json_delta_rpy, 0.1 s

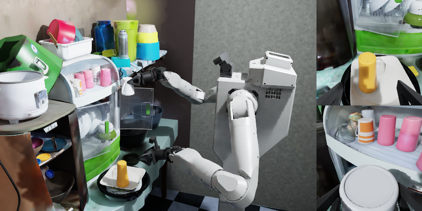R 692 -35 633, 86 48 -16, 48 -88 0, 69. L 496 270 300, 95 -13 -27, -14 -99 0, 70. Base. Head -7 36. Camera 12 1618 1116, 27 -90 -34, -96 -28 0

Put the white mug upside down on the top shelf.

{"right": {"position": {"x": 6.8, "y": -5.3, "z": 12.2}, "rotation": {"roll": -0.2, "pitch": -0.3, "yaw": -0.7}, "grip": 0.61}, "left": {"position": {"x": -2.8, "y": 1.5, "z": -0.5}, "rotation": {"roll": -0.1, "pitch": -0.1, "yaw": 0.0}}}
